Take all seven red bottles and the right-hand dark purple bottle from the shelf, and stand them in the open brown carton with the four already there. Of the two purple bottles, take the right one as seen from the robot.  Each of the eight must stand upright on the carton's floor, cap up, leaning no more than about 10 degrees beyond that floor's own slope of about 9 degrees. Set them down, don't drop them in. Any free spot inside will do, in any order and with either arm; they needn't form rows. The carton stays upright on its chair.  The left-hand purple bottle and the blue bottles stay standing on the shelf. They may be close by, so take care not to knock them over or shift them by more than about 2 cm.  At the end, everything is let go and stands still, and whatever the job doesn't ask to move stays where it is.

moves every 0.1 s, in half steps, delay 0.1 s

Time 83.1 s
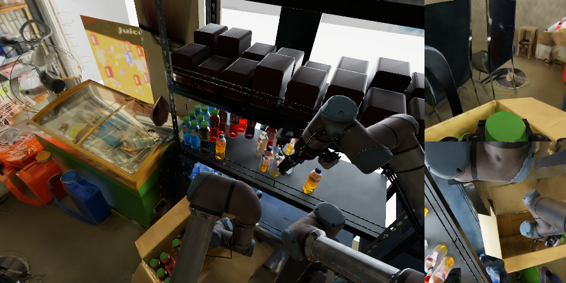C542 R569656388486596523417501445087 L448814385414548485482499598041

L469648422504450482490
L469650429505452481490
L473644441505460481490
L475638452504466482490
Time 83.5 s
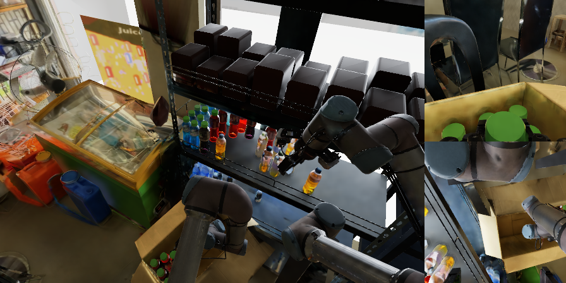C542 R569656388486596523417501445087 L445831376423555469462499593041

L481620465504476484490
L487604476504484489490
L486584480503492492490
L485566482502496494490
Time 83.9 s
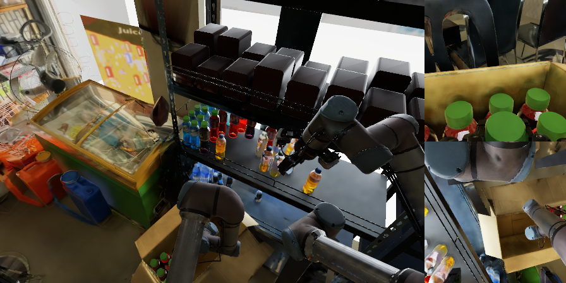C542 R569656388486596523417501445087 L443844373429560463454499589041

L487546484499498497517
L490530488499498497517
L493518489498498499517
L496510492498498499517
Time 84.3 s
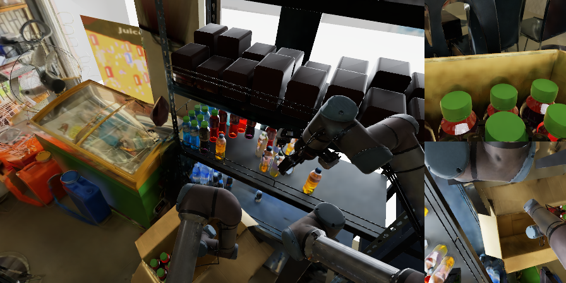C542 R569656388486596523417501445087 L441849372430561463453500588041

L496506492498498499517
L499506491
L499504491
L500504494
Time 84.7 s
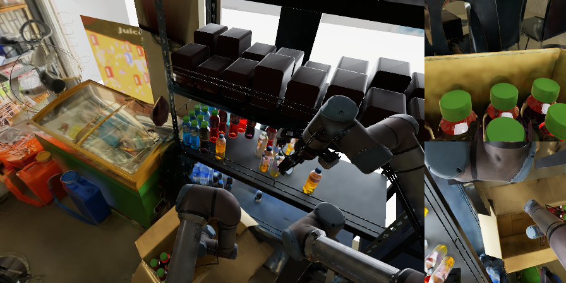C542 R569656388486596523417501445087 L441850372431562462452500588058

L500502496
hold
hold
hold
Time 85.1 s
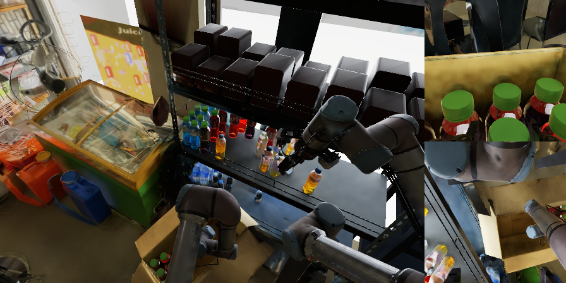C542 R569656388486596523417501445087 L441850371431561462452501588058

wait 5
L512482513503504497500
L524464522504506495500
L543432546507512488500
L561406565509516482500
L573380591511526476500
L583362609510534472500
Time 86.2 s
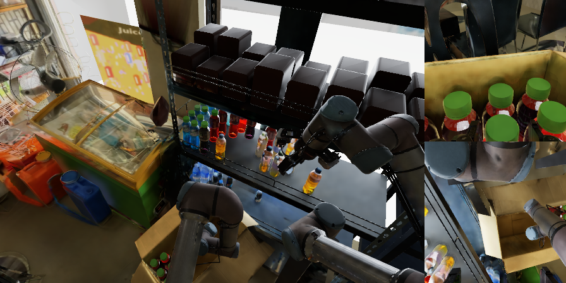C542 R569656388486596523417501445087 L446842377432566467457500590058

L585350627510544472500
L586342636508550471500
L585338644508558473500
L584338648505564474500
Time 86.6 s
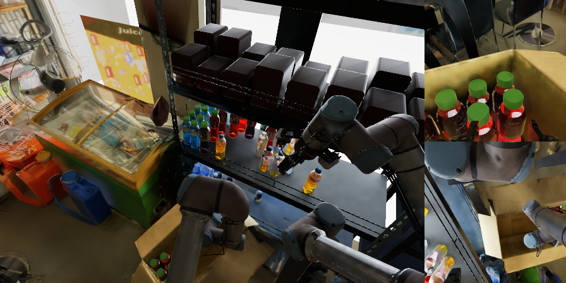C542 R569656388486596523417501445087 L456824392436575482474501597058

L581336649503570475500
L581336651502576477500
L580336653501582481500
L580336653499584485500
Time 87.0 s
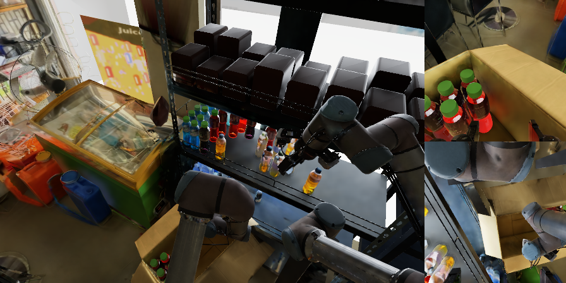C542 R569656388486596523417501445087 L466805410442581501503501600058

L580334653499588491500
L580334653498590493500
L580332653501592498500
L580332653502594501500
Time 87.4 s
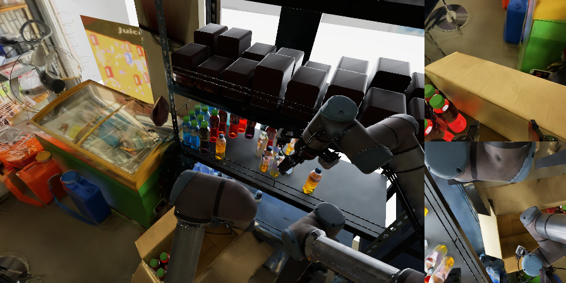C542 R569656388486596523417501445087 L475786428449584521539501592058

L581330651505594504500
L583330652508594507500
L583328650511592510500
L584326648515590512500
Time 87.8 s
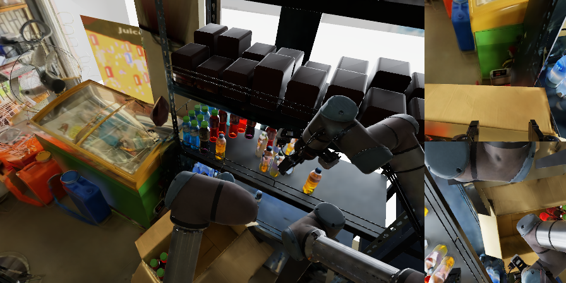C542 R569656388486596523417501445087 L485766446460583540571500570058

L582326647520586514500
L583324646523584513500
L583324646527580512500
L584322644532576512500
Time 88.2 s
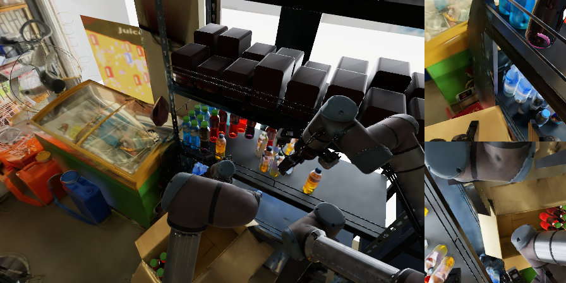C542 R569656388486596523417501445087 L495746464474577558591500541058

L582324643534570511500
L581326640537566509500
L574342634538558507500
L569360625537552505500
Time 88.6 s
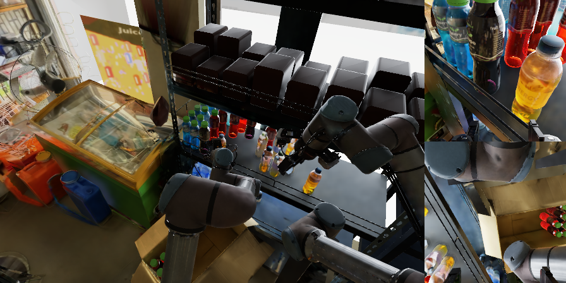C542 R569656388486596523417501445087 L504725481490567574599500513058

L560382622533544502500
L552400619530538500500
L543422627526534499500
L536440633523530500500
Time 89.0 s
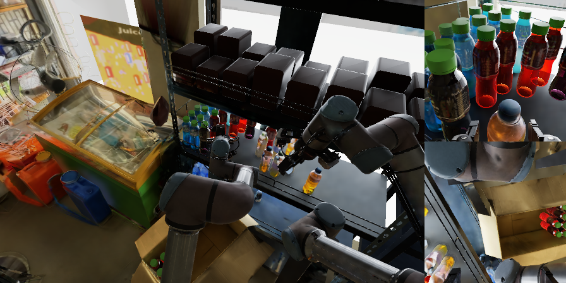C542 R569656388486596523417501445087 L512711496504556583600500495058

L528452644520530499500
L522460655515528499500
L507466643509524499500
L493468629504520500500
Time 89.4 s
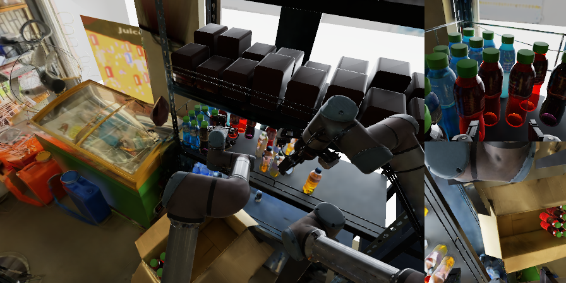C542 R569656388486596523417501445087 L515705513515549586599500483058

L490478590502514501500
L489486558502510501500
L493494531
L496500516
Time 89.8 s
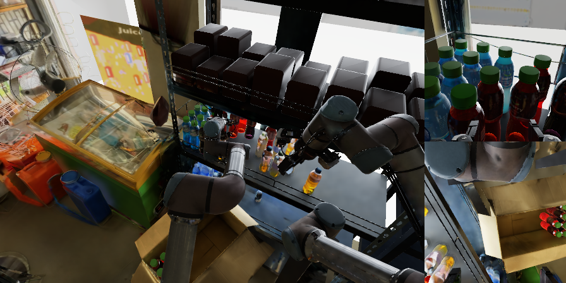C542 R569656388486596523417501445087 L514702524519548585597501477058

L497502508
L499504504
hold
hold
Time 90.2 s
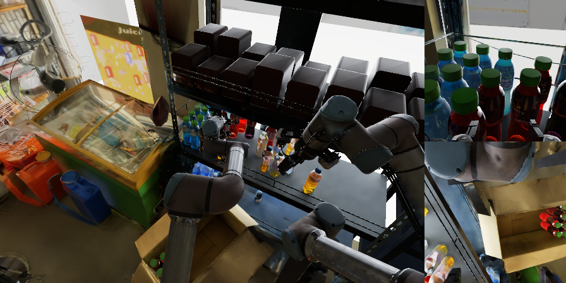C542 R569656388486596523417501445087 L514702525520548585597501477058

hold
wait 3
L481494506497498501500
L461490513496498500500
L437486521495496502500
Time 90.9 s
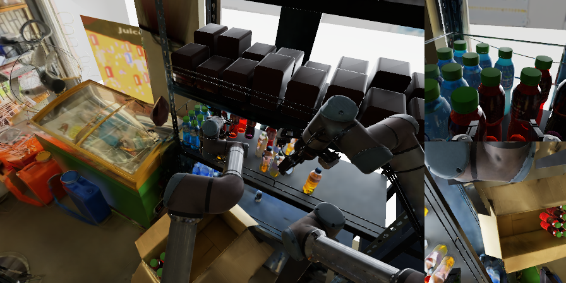C542 R569656388486596523417501445087 L513703525520549585597501477058

L419482530496496500500
L426486533
L438488535
L464500546
